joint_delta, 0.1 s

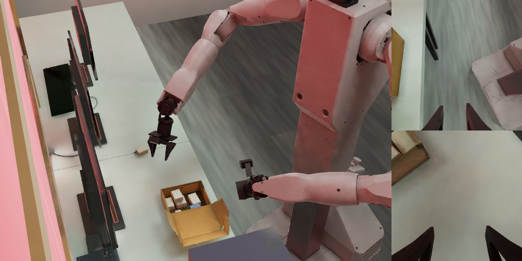R joints -5 -61 34 89 -43 -35 15, 515 -421 109, 41 22 -88, 50 -87 1, 55. L joints 39 36 -80 -92 9 12 53, 387 -53 132, -28 -60 -75, -91 41 1, 23. Torso joints -144. Base. Head -44 60. Camera 1360 852 1548, -48 -59 -65, -78 63 0

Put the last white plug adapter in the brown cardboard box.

R528496470502451492459501 L500500500500500500500501 B500500500
